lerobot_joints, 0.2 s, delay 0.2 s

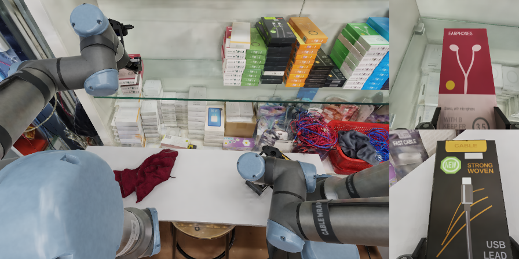R joints -19 -70 -158 -57 62 121, 294 -251 23, 36 -38 -85, -72 -69 0, 88. L joints -77 -76 -117 -42 87 4, 537 279 335, 57 8 -82, 13 -99 0, 62. Camera -119 -6 773, 66 4 -75, 4 -100 -2
{"right_j1.pos": -19.5, "right_j2.pos": -70.3, "right_j3.pos": -158.1, "right_j4.pos": -57.0, "right_j5.pos": 62.2, "right_j6.pos": 120.6, "right_grip.pos": 100, "left_j1.pos": -77.1, "left_j2.pos": -76.5, "left_j3.pos": -116.5, "left_j4.pos": -42.3, "left_j5.pos": 87.0, "left_j6.pos": 4.1, "left_grip.pos": 71}

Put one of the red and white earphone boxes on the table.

{"right_j1.pos": -19.5, "right_j2.pos": -70.3, "right_j3.pos": -158.1, "right_j4.pos": -57.0, "right_j5.pos": 62.2, "right_j6.pos": 120.6, "right_grip.pos": 100, "left_j1.pos": -77.0, "left_j2.pos": -75.4, "left_j3.pos": -116.6, "left_j4.pos": -43.1, "left_j5.pos": 87.0, "left_j6.pos": 4.2, "left_grip.pos": 25}
